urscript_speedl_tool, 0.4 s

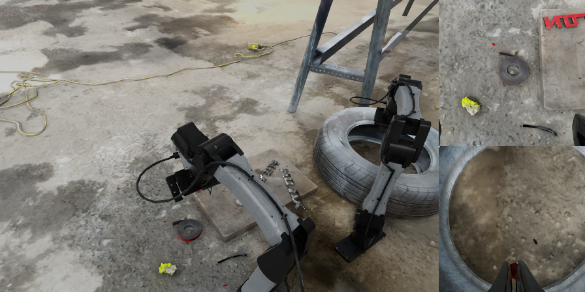R 650 692 959, 13 94 31, 90 2 -44, 7. L -77 607 573, -26 86 43, 86 1 51, 98. Camera 916, 0 63 78, 100 0 0

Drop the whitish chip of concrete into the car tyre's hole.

speedl(in_tool([0.000, 0.000, 0.001, -0.01, 0.01, 0.02]), a=5) # right
rq_move(192) # right
speedl(in_tool([0.000, 0.000, 0.000, 0.00, 0.00, 0.00]), a=5) # left
rq_move(0) # left
